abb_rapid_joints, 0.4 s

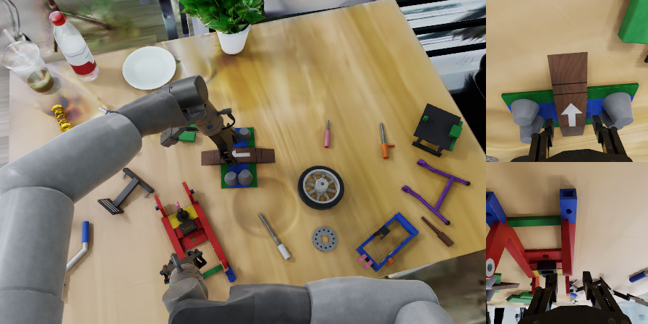R joints 39 -2 -90 -96 -83 -28 80, 266 169 67, 42 27 -87, -55 84 -1, 33. L joints -78 15 115 -40 131 -17 51, 548 89 34, 5 -34 -94, 99 13 0, 52. Camera 123 25 878, 43 4 -90, 10 -100 0
T_ROB_R: MoveAbsJ [39.4,-1.8,-89.8,-96.5,-83.0,-27.6,79.6], vmax, fine, tool0;
T_ROB_R: g_MoveTo 32.6;
T_ROB_L: MoveAbsJ [-77.7,15.0,115.4,-40.0,130.7,-17.4,50.8], vmax, fine, tool0;
T_ROB_L: g_MoveTo 52.0;

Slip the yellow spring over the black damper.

T_ROB_R: g_MoveTo 33.5;
T_ROB_L: MoveAbsJ [-76.1,13.3,115.5,-37.0,130.8,-16.3,51.0], vmax, fine, tool0;
T_ROB_L: g_MoveTo 52.6;
